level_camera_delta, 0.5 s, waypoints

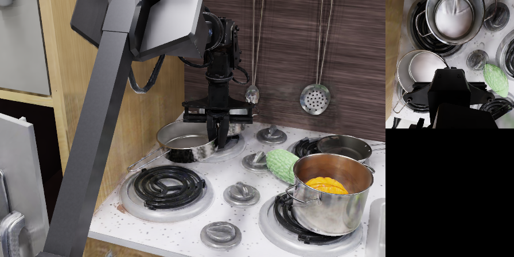R 36 367 670, 0 100 1, 100 0 -6, 6. Camera 420, 0 47 88, 100 0 0

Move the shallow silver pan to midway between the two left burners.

R496513502501499500494
